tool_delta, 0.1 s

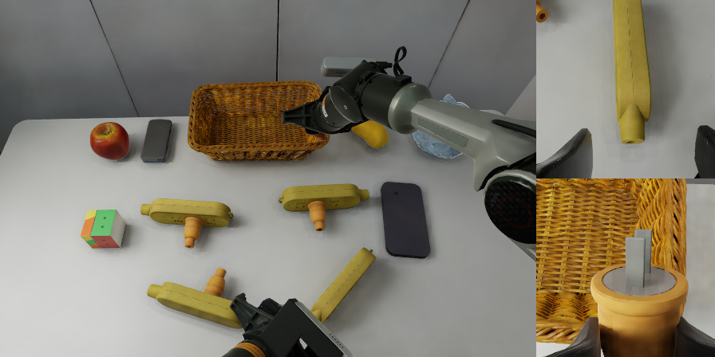R 99 538 482, -10 86 51, 99 6 10, 30. L 54 576 126, 53 68 51, 71 -2 -70, 55. Camera 687, 0 83 55, 100 0 0

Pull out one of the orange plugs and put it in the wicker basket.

R528478529503510503470 L500498502499500499501
